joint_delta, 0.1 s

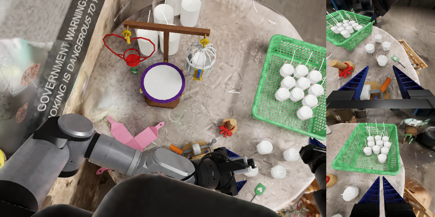R joints -46 -84 90 -102 30 27 39, 427 -401 107, 77 4 -64, 6 -100 0, 11. L joints -51 18 -87 -94 -5 38 31, 279 -205 88, 37 -73 -57, -89 -45 0, 75. Camera 138 7 914, 30 9 -95, 27 -96 0

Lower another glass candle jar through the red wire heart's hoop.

R500500500500500500500499 L492487495518509492505501
